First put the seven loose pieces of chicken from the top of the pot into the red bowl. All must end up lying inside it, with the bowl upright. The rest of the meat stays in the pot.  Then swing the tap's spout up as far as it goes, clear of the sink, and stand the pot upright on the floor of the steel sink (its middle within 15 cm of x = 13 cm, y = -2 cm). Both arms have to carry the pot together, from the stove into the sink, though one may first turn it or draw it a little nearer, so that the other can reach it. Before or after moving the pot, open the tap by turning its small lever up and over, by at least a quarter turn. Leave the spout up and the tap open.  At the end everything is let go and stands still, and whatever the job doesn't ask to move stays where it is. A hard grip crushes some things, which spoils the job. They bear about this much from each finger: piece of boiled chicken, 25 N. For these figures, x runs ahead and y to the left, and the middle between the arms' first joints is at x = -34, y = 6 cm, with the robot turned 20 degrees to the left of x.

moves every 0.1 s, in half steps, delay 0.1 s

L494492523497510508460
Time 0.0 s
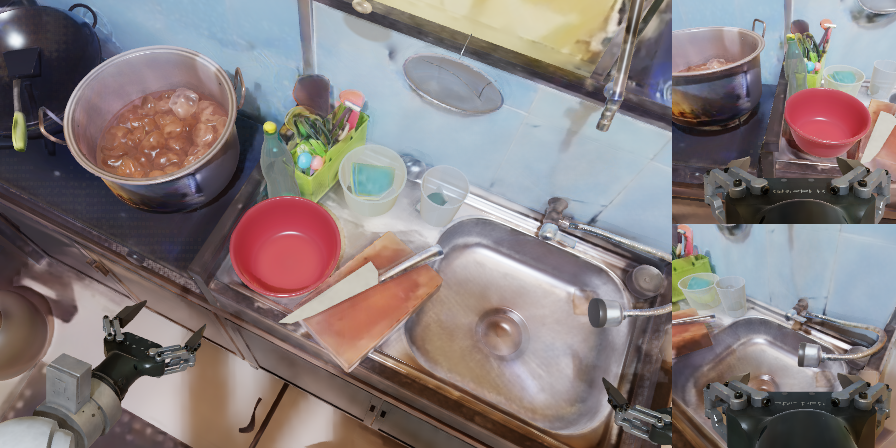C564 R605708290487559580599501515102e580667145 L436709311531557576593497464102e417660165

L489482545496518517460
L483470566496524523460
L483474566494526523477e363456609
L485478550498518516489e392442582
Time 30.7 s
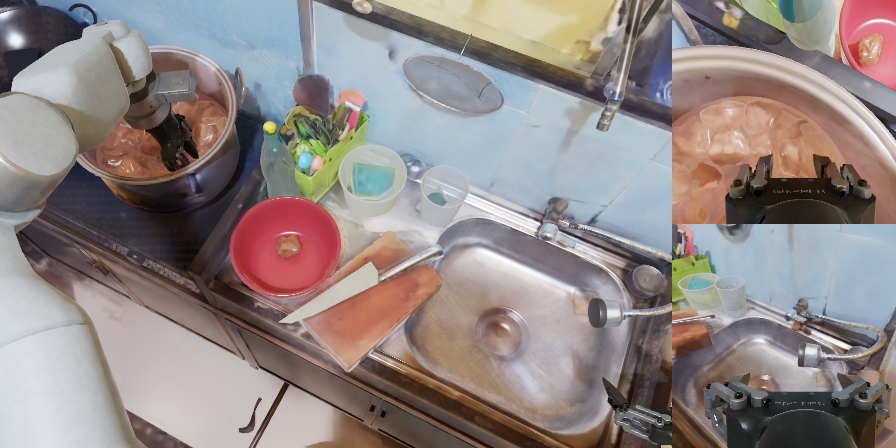C564 R605708290487559580599501515102e580667145 L430729385518598501506500400048e419606309

L502508502
L502508502
L502508502
L502508502
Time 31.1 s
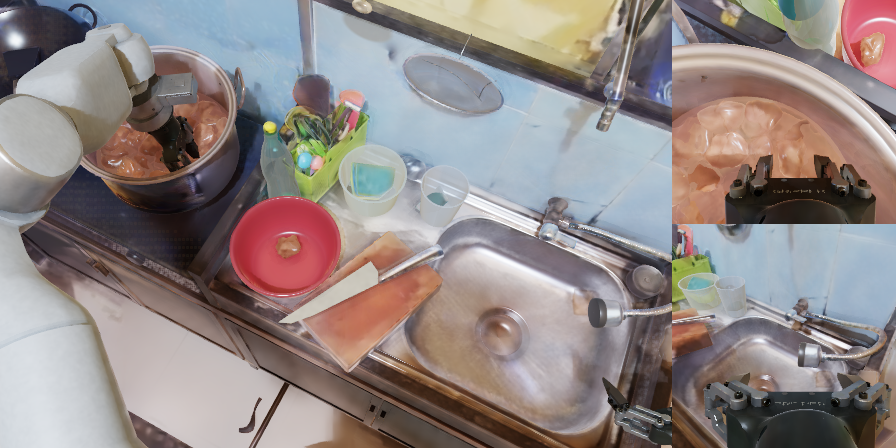C564 R605708290487559580599501515102e580667145 L430731385518598501506500400048e419607309

L500500500
L500500500
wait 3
L500500500500500500495
L500498500500500500495
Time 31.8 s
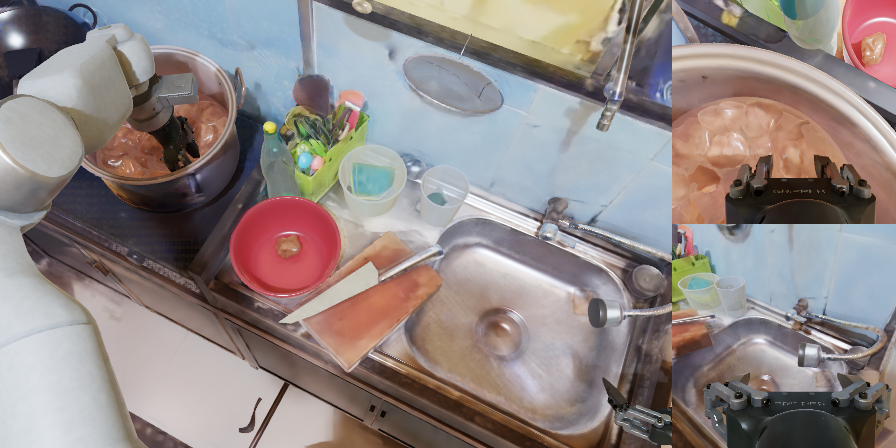C564 R605708290487559580599501515102e580667145 L430731386518598501506500400048e420607309

L500498500500500500490
L500500498500500500490
L500500498500500500490
L500500496498500500490
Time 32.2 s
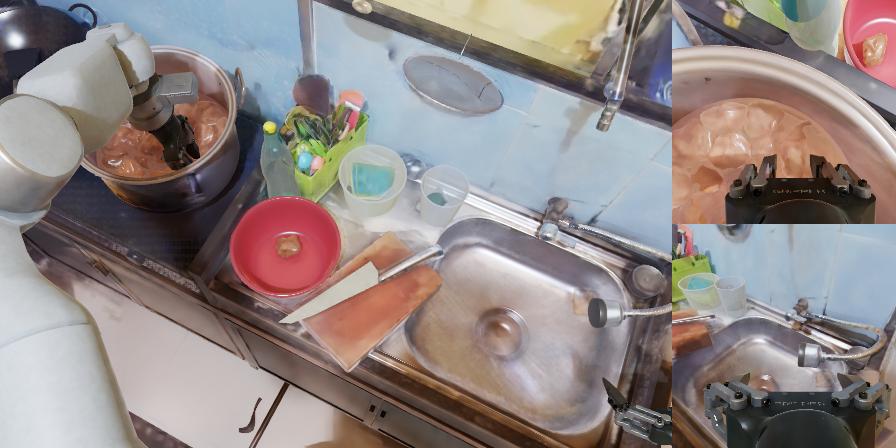C564 R605708290487559580599501515102e580667145 L430731386518598502506501400038e420607309

L498500498498500500490
L498502500500500500490
L500502500500500500490
L500500498500500500490
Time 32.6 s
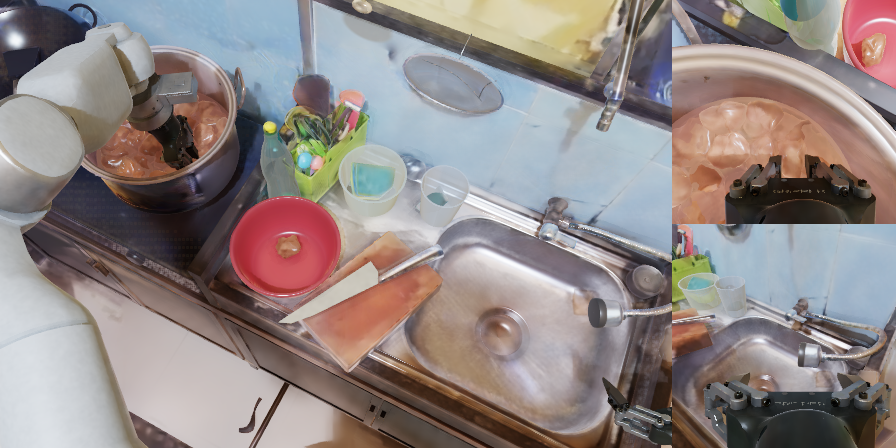C564 R605708290487559580599501515102e580667145 L430731386518598501506500400026e420607309

L500500498500500500490
L500500498500500500490
L498500500500500500495
L498500500500500500495
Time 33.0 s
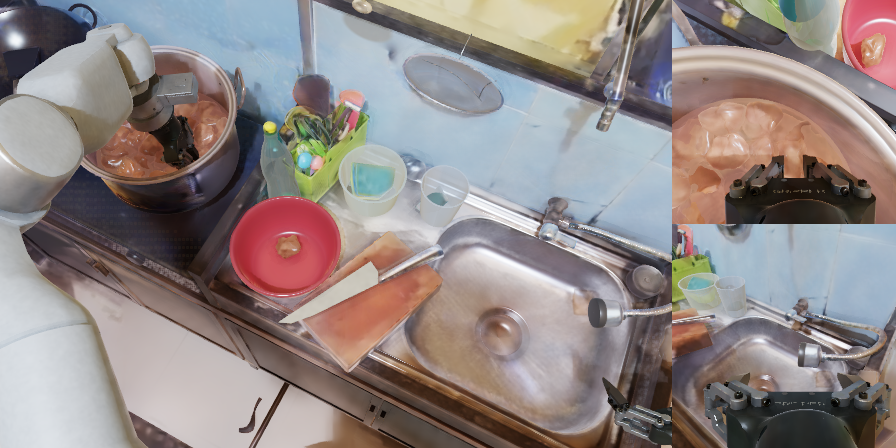C564 R605708290487559580599501515102e580667145 L430731386518598501506500400022e420607309

L498500500500500500495
L498500502500500500505
hold
hold
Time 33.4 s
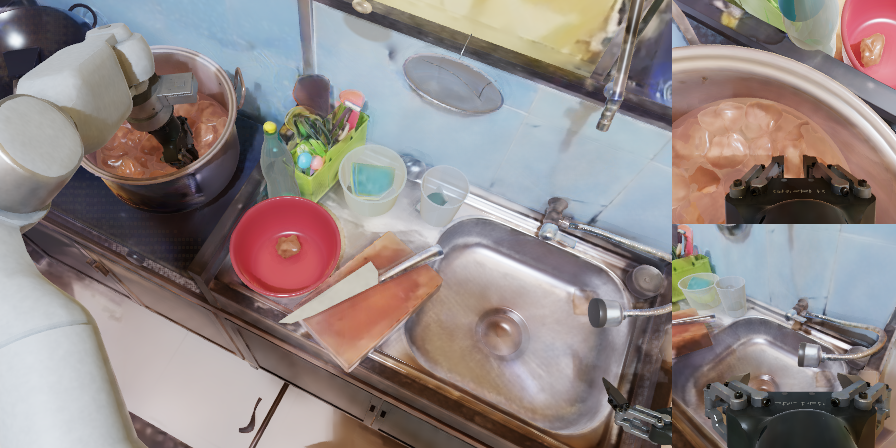C564 R605708290487559580599501515102e580667145 L430731386518598501506500400022e420607309

hold
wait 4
L502474500
L502448500
L504418500
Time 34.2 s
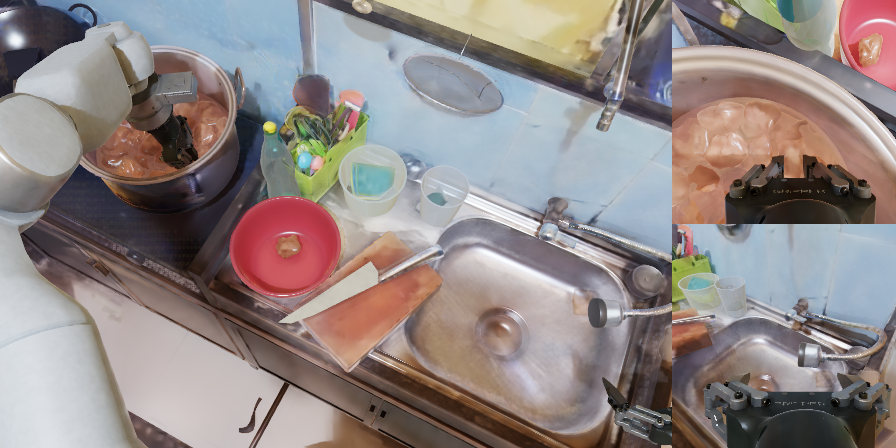C564 R605708290487559580599501515102e580667145 L430728385518598500505499400022e419605308

L506406497
L511394493500502500500
L513386491
L520384484502504500500
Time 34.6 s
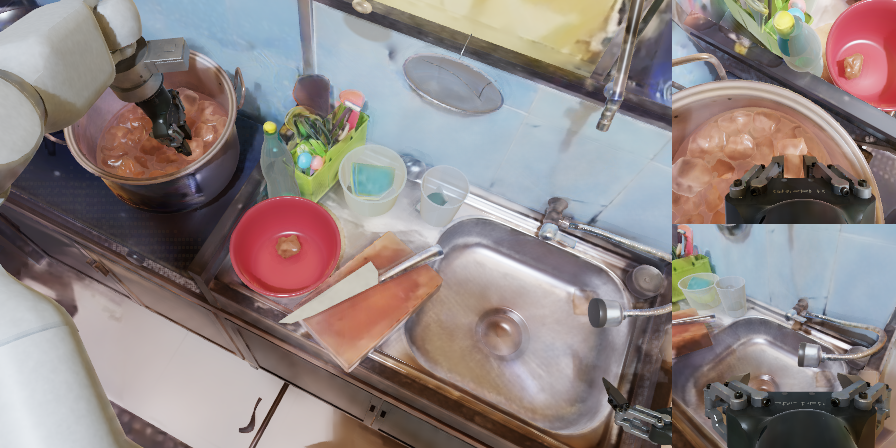C564 R605708290487559580599501515102e580667145 L431709385518598500505499400022e417593304

L528388477502506500500
L542424463500508498500e482450466
L552460456500510498500e483464470
L559480447498510498500
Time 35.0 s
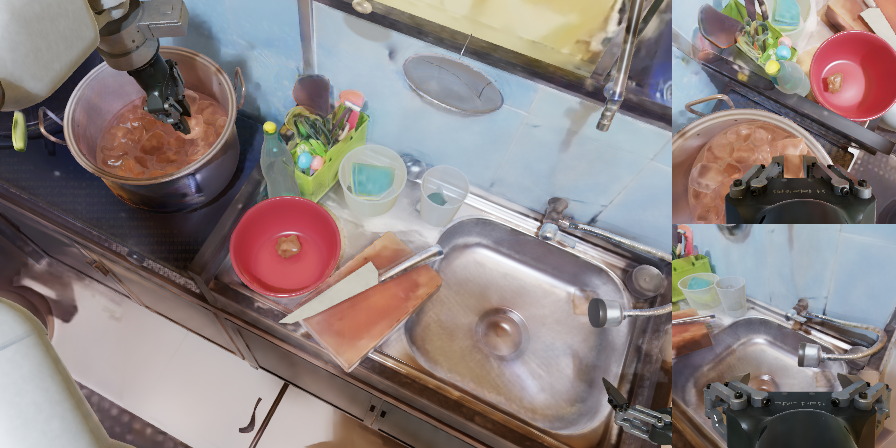C564 R605708290487559580599501515102e580667145 L437690380517598501501501400022e414581297

L541484467498508500500
L539500470500508500500
L546516461500508500500
L557522450500510498500
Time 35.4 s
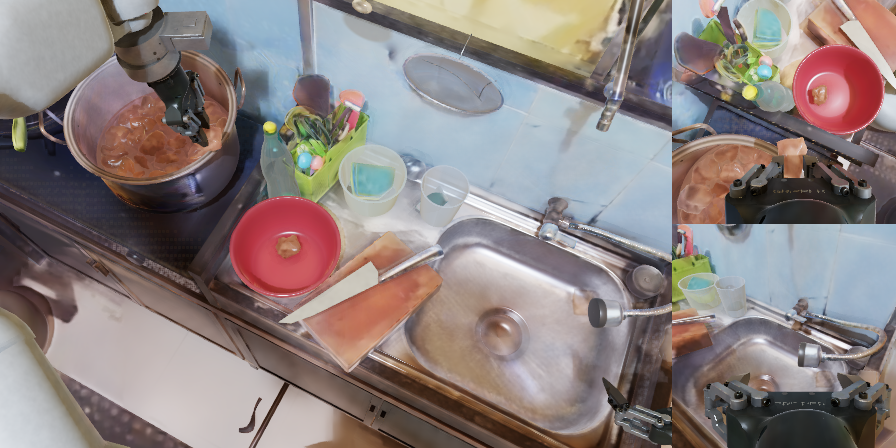C564 R605708290487559580599501515102e580667145 L446690373517599499496500400022e413577294

L540514463500506498500
L541516465498506500500
L546520463500508500500
L557526454500510498500e496502498
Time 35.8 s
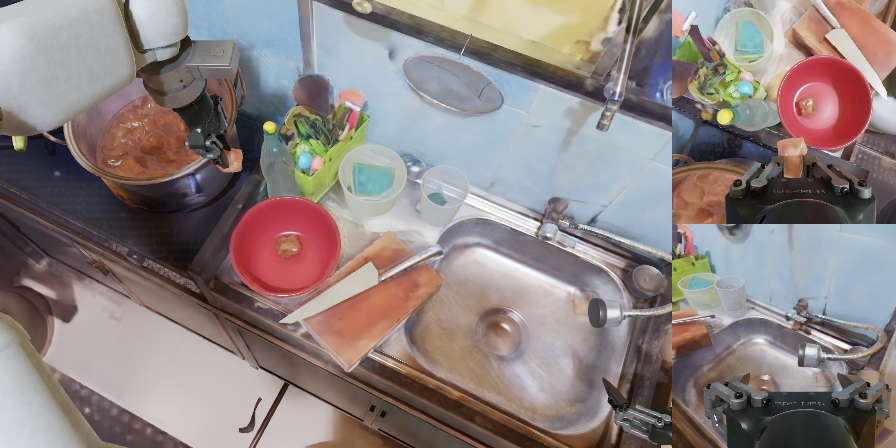C564 R605708290487559580599501515102e580667145 L454694366517599498491500400022e413576293

L541518465500506498500e494504499
L539524468500506498500
L542534463500508500500
L549542454498510500500
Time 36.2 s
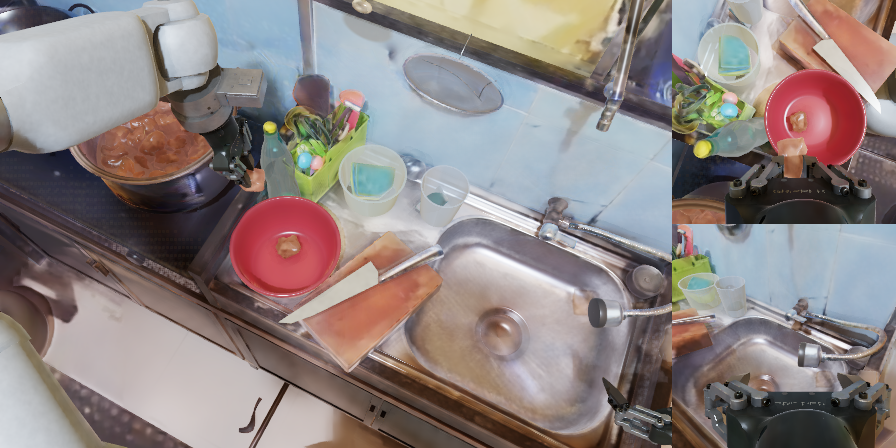C564 R605708290487559580599501515102e580667145 L462699359518598498487501401022e413576294

L535528468498506500500
L529534473498506500500
L533546474500506500500
L540558463500508500500e506528521
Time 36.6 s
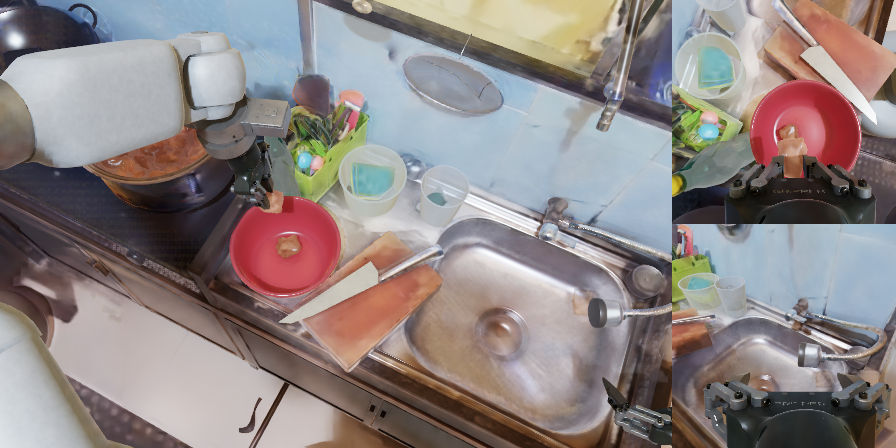C564 R605708290487559580599501515102e580667145 L469707354517598497482500402021e415578296

L527538473e499522512
L522540480498504498500
L521554486
L522568480500504500500
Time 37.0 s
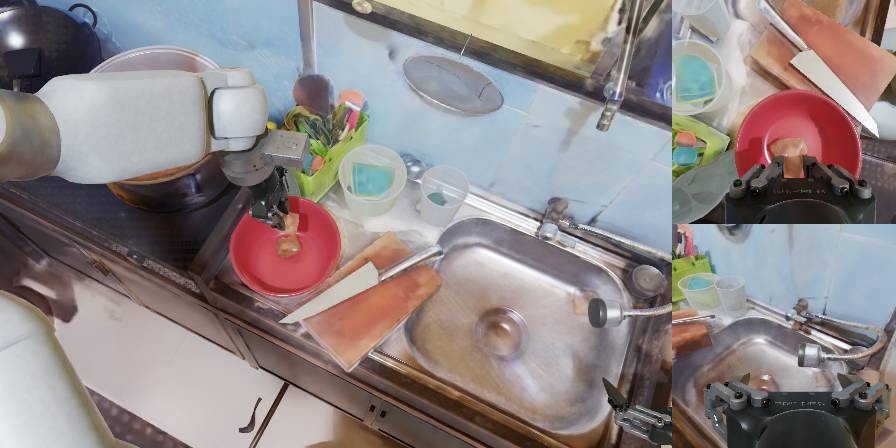C564 R605708290487559580599501515102e580667145 L474717349517598496479500402021e417583300

L516544484
L513544489500504500500
L513556495
L513568489498504500500
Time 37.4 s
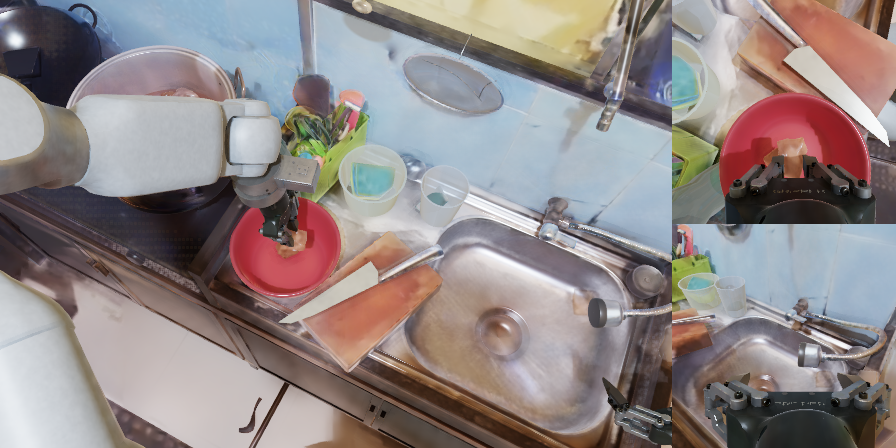C564 R605708290487559580599501515102e580667145 L477728346517599496477500403021e419589304

L508546495
L506536501e503530510
L506534503e501530508
L506536497
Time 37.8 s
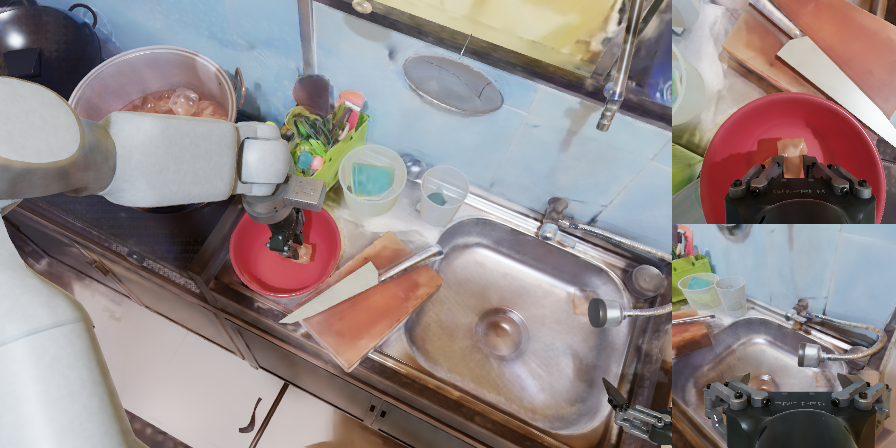C564 R605708290487559580599501515102e580667145 L479738345516599495475499403021e422596308

L504526500
L506518501
L506516501
L504514502
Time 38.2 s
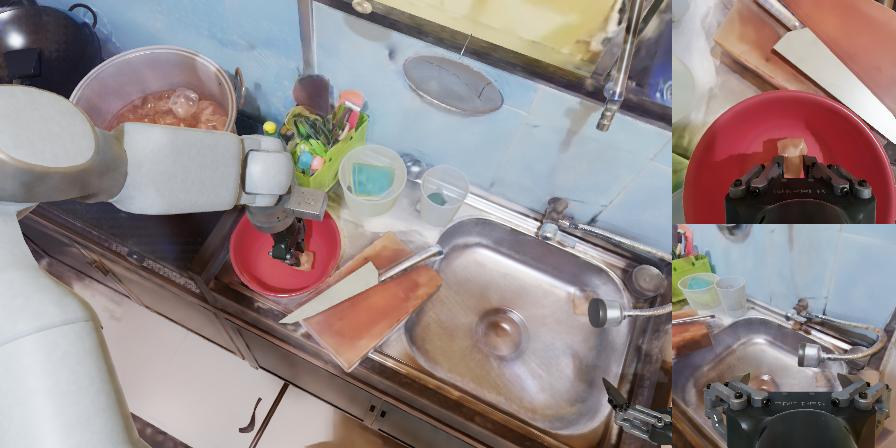C564 R605708290487559580599501515102e580667145 L479744344516599495476499403021e423600309

L504512502500502498500
L504510502
L504510502
L504508502
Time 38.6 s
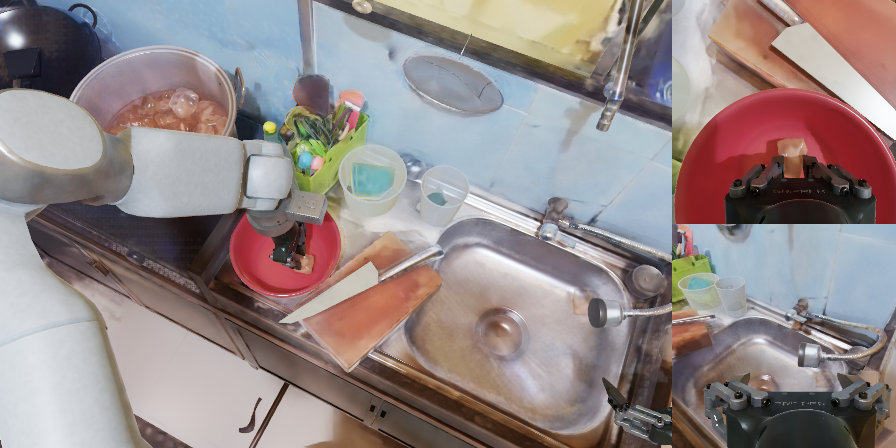C564 R605708290487559580599501515102e580667145 L479747344517598495475499403021e424602310

L504504502
L504500504
L504498504
L502496502
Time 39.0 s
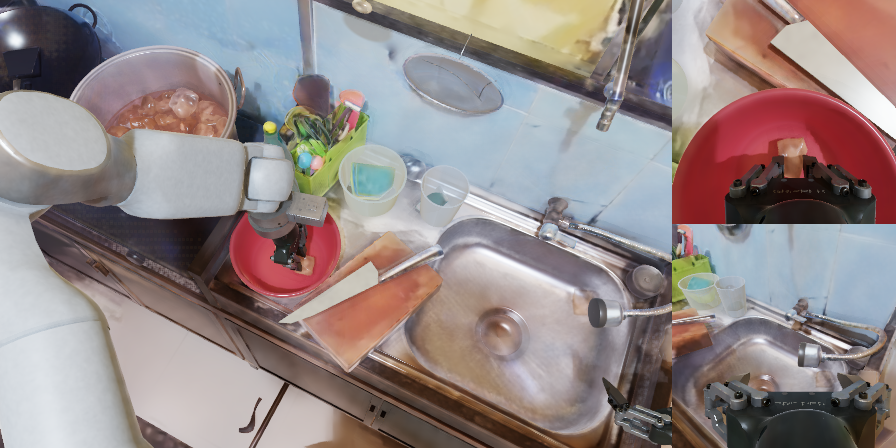C564 R605708290487559580599501515102e580667145 L480748344517598495475499403021e424603310

L502496502
L502498502
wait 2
L502496502502500500526
L502496502502500500526
L500496498500500500520
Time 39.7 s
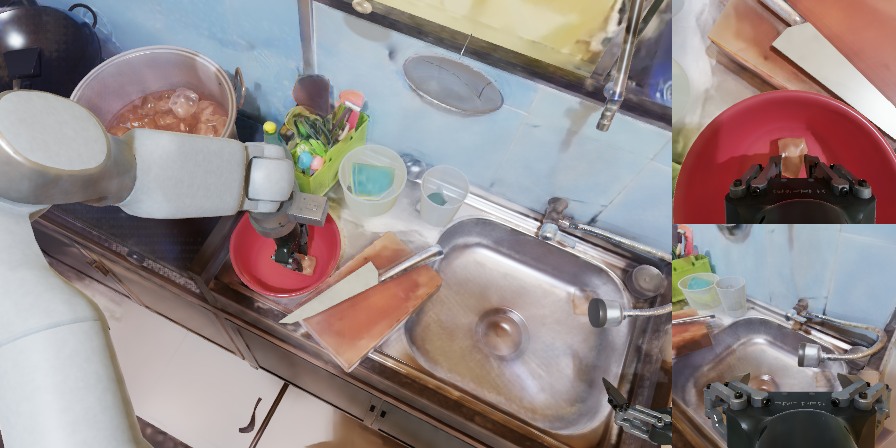C564 R605708290487559580599501515102e580667145 L480747344517598495475500403034e424602310

L498498498500500500506
L498466500
L498432500
L491400509500494500500
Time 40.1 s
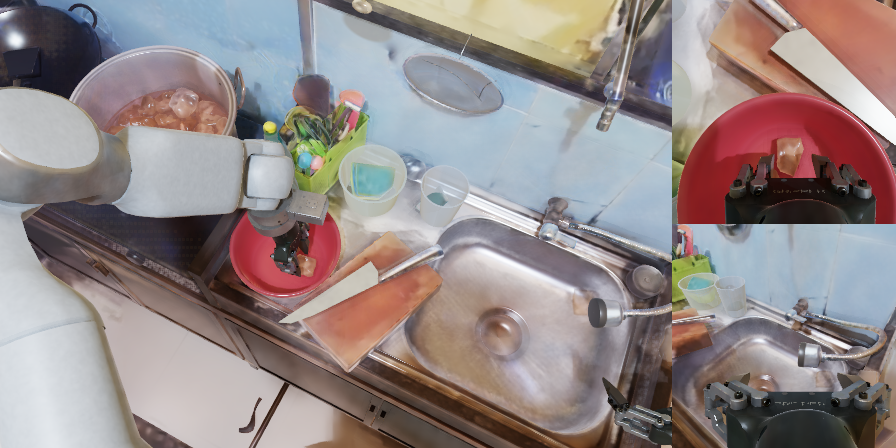C564 R605708290487559580599501515102e580667145 L480743344517598495475500403046e422599308

L481390510500490498500
L474386517502486498500
L470388517502484498500
L462394522502480496500e444462446
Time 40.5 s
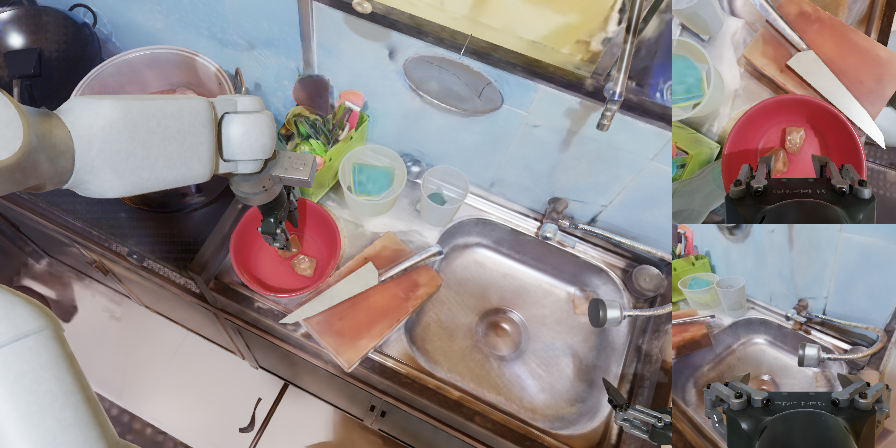C564 R605708290487559580599501515102e580667145 L476720347519598497482501402046e414587300

L453398529501474494500e442472444
L442418538501466492512
L435432547503462492512
L428458544501462492509
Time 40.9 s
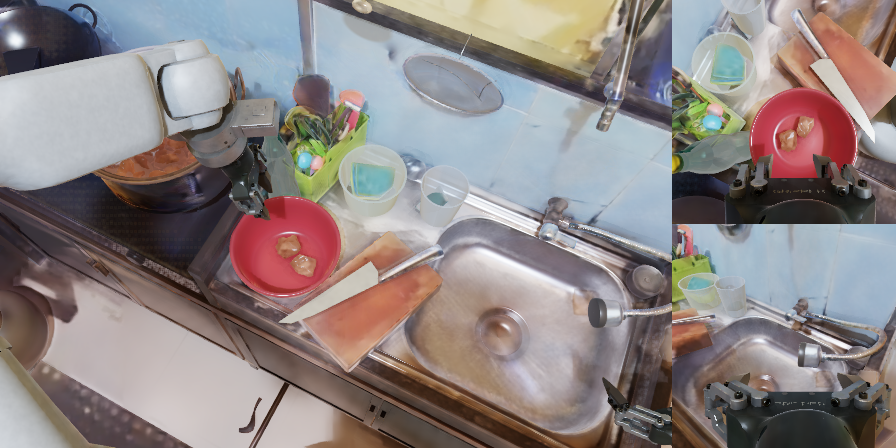C564 R605708290487559580599501515102e580667145 L467701353523597502502502400052e404582290

L438470543501466492500
L453484531502476496500e488494481
L451488531501474494500e490492483
L444490536501470494500
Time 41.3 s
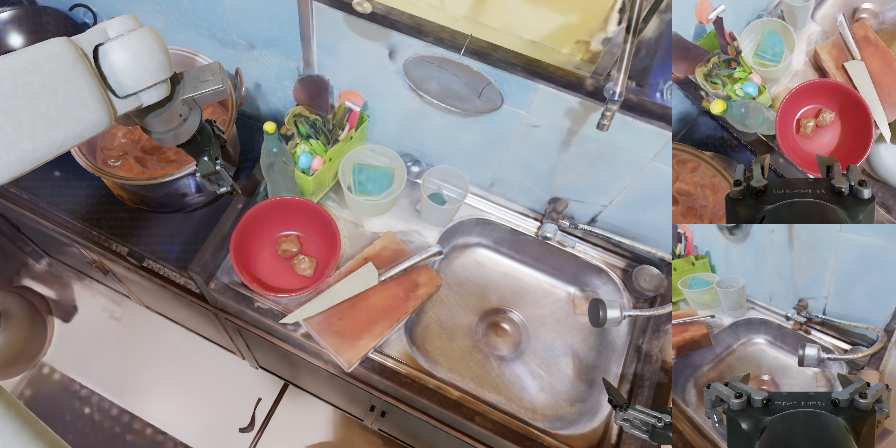C564 R605708290487559580599501515102e580667145 L456696360527596509524502403058e397582284

L449494532502474496500
L451496531501474494500
L446494538503470492500e489500487
L451498531504474496500e499490492
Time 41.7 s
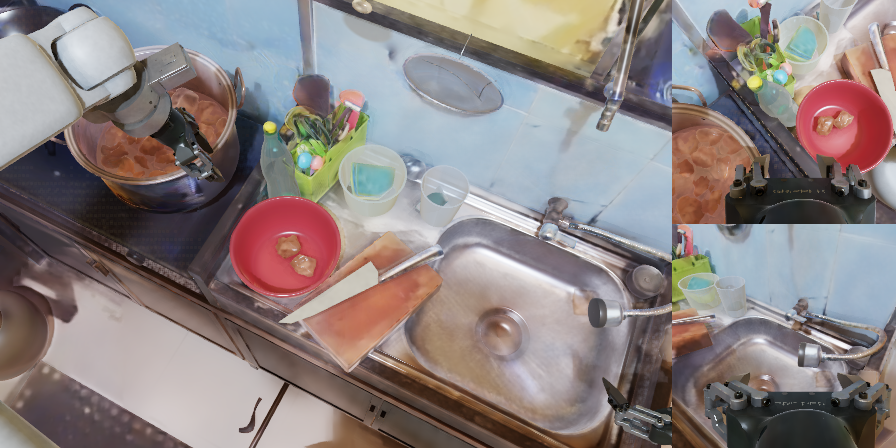C564 R605708290487559580599501515102e580667145 L446694367530594515542501409058e394583281

L449498530502476496500
L446496536501470494500
L447498532502474496500
L453506527499476494500e504496502
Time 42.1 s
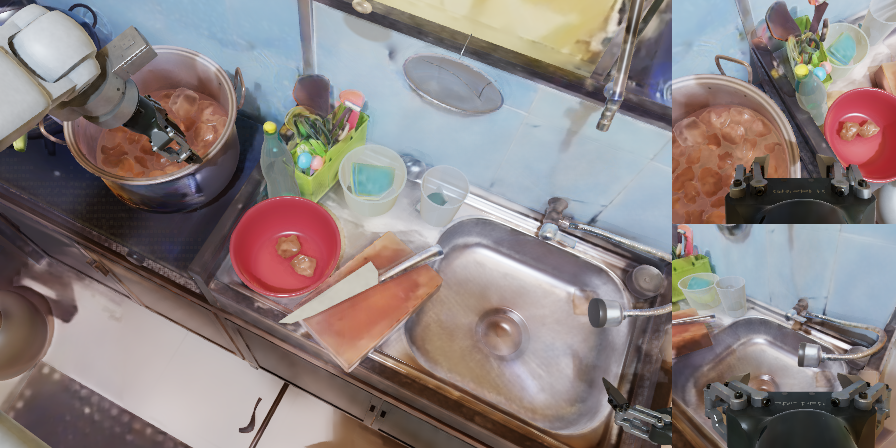C564 R605708290487559580599501515102e580667145 L436693374530593523559501419058e393583279

L445508534501470494500e509494507
L439508533502474498500
L447512532500478498500
L444524536500476496500
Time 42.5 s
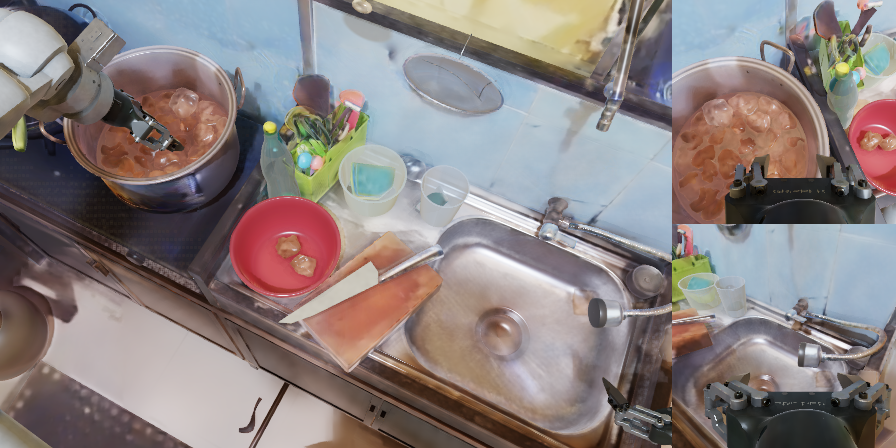C564 R605708290487559580599501515102e580667145 L427694380529591529572499431058e393584279

L438530537500472496500
L441536534500476498500e519508528
L447544534500482500500e528508539
L445550528498484504500
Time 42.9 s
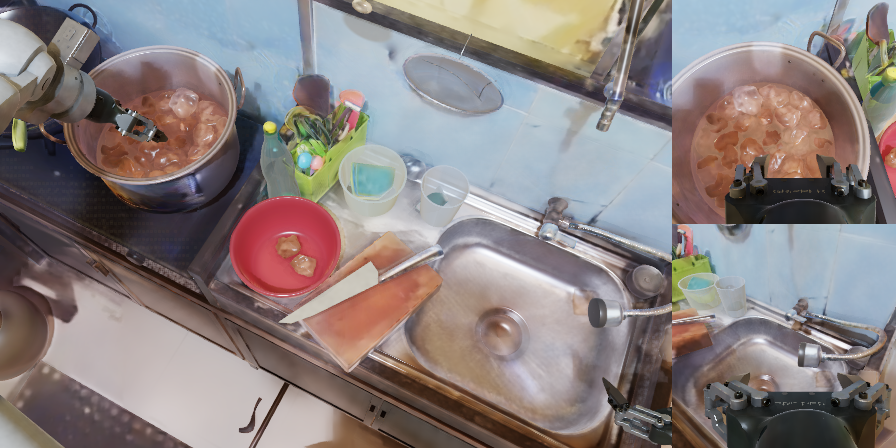C564 R605708290487559580599501515102e580667145 L418700387527590533582496443058e394587283

L456538519498486502500
L470532517498492502500
L478528518498494502500e523512530
L479530514e523510528
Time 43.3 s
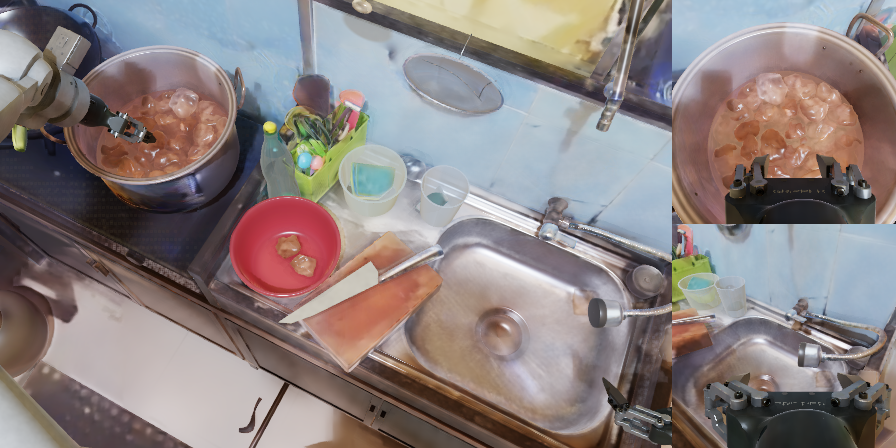C564 R605708290487559580599501515102e580667145 L410708391524591534587496450058e397591289

L479526510498496502500
L481522506
L487516505500496502500
L493512507
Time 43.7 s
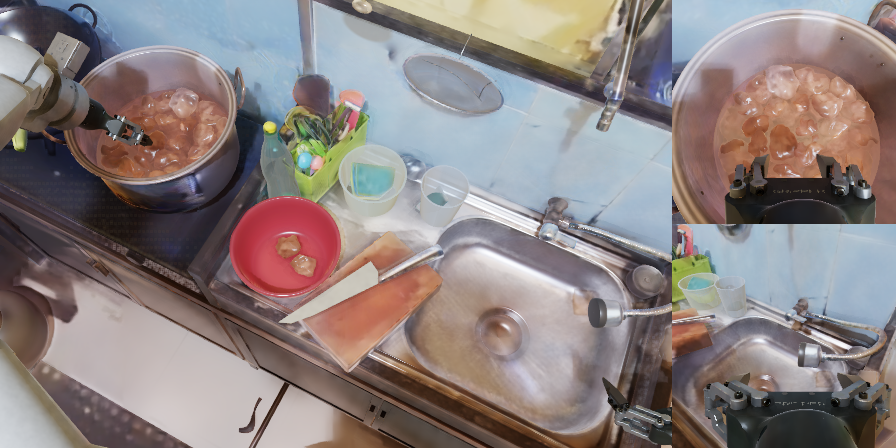C564 R605708290487559580599501515102e580667145 L406713393521591534588497453058e401593293

L494512505e518502516
L492512505498498500500e520502518
L488512503
L490512503
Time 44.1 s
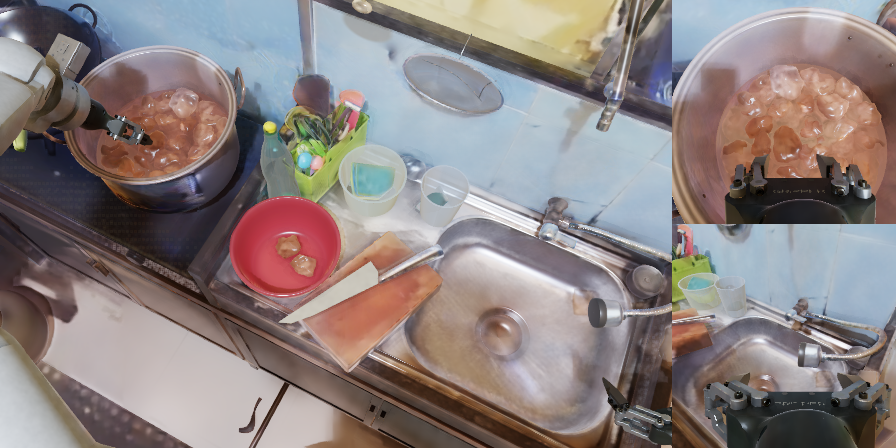C564 R605708290487559580599501515102e580667145 L406714394521591534589497454058e402594295

L496508502
hold
hold
hold
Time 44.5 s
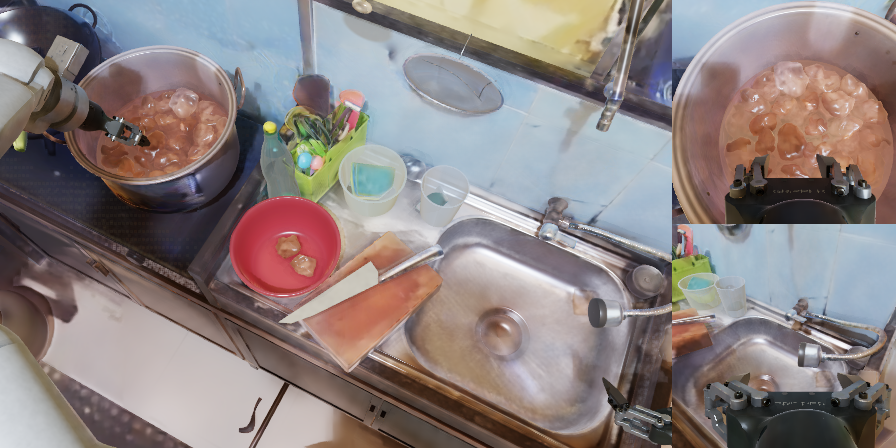C564 R605708290487559580599501515102e580667145 L405715394521592534589497454058e403596296

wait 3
L503524510498500504500
L506542517497500506500
L507534511496500504500
L499526512496498504500
L500526514
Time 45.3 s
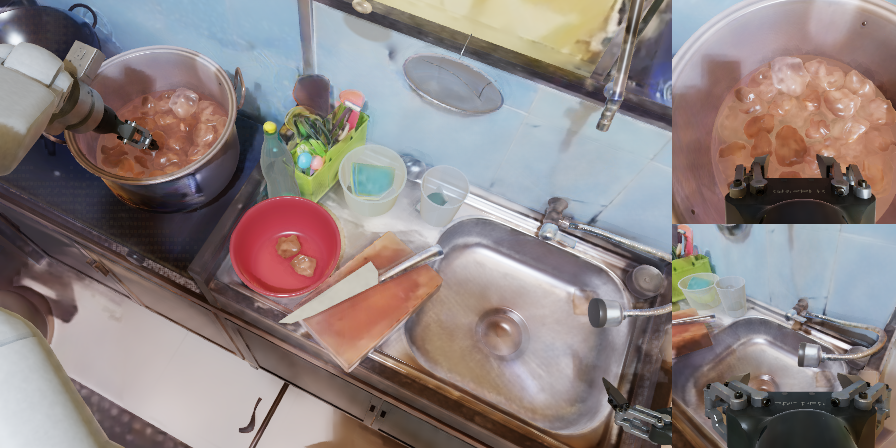C564 R605708290487559580599501515102e580667145 L406722397518593532589498454058e407600300

L503528512498500504500
L499520508
L501514508498500504500e524508516
L501512506498500502495e522508516
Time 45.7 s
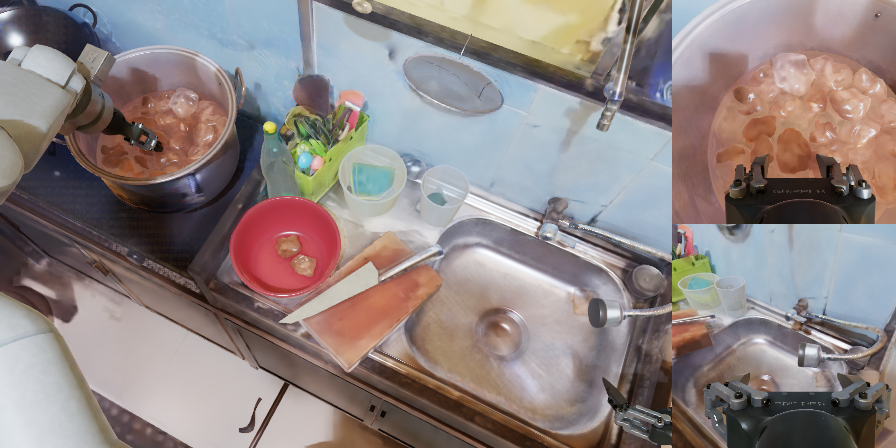C564 R605708290487559580599501515102e580667145 L407727399516594531589500455058e410604303

L496512504500500502495
L492514503500500502490
L496514502498500500490
L500512504500500500490
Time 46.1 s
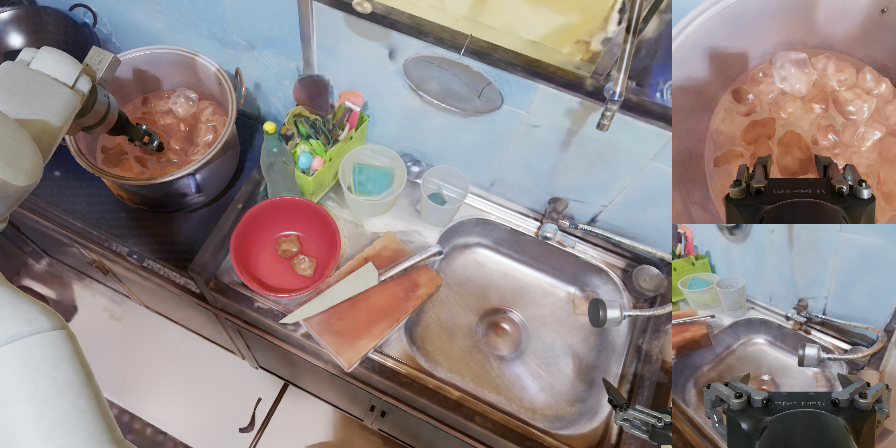C564 R605708290487559580599501515102e580667145 L407729399516594530589500454050e413605305

L498506504500500500490
L498502500500500500490
L496500500500500502490
L498500500500500502490
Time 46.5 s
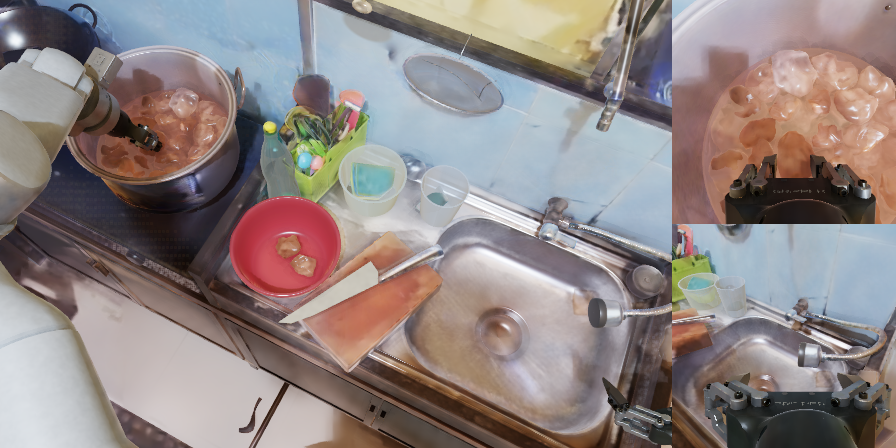C564 R605708290487559580599501515102e580667145 L407730400516594530589500454037e413607306

L500500500500500500490
L500498498500500500490
L498498500500500500490
L498500500500500500495
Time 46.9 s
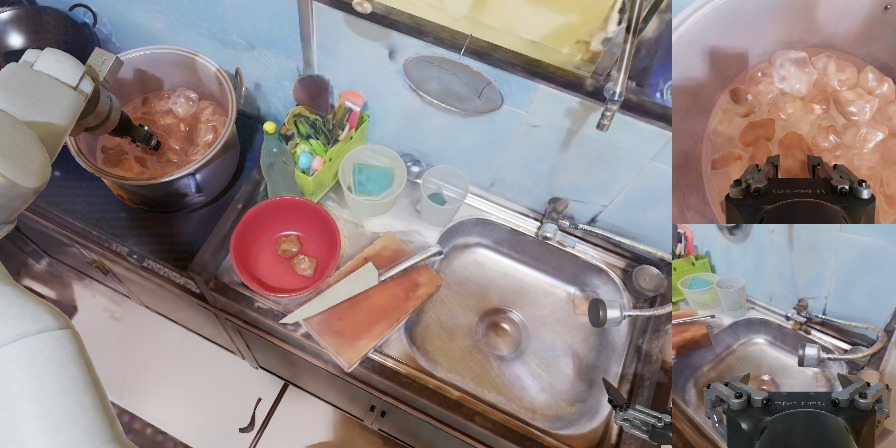C564 R605708290487559580599501515102e580667145 L408730400516594530589500454032e413607306

L496500500500498500495
L498502498500498500495
L500502498500500500505
hold
